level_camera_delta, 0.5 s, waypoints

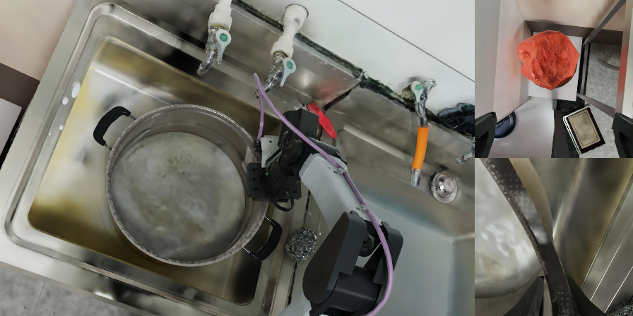R 601 1023 346, 22 97 2, 97 -22 3, 15. L -104 746 369, 8 89 45, 99 -1 -16, 90. Camera 1207, 45 83 33, 88 -47 0

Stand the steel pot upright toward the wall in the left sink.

R505532532501510517485 L500500500
